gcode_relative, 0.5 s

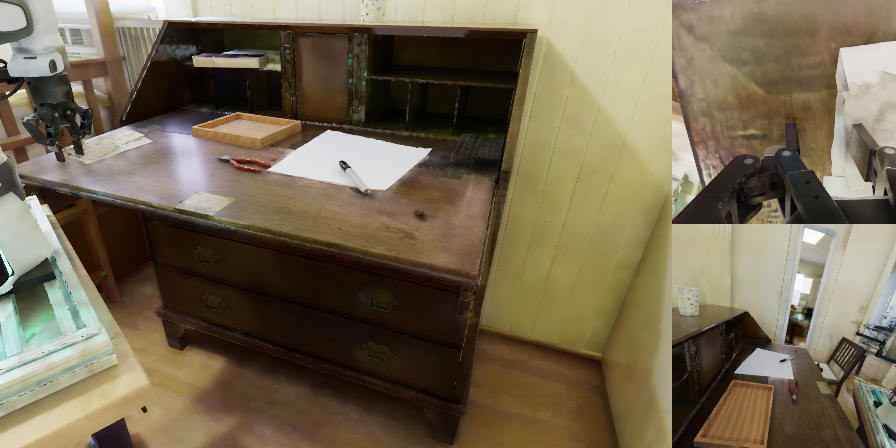R 168 363 6, -2 0 -100, 93 36 -2, 35. Camera 42 -672 302, 58 67 -47, 76 -65 1

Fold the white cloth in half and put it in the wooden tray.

G91 G1 X-0.9 Y-1.0 Z4.0 A0.3 B0.2 C-0.4 S0.0
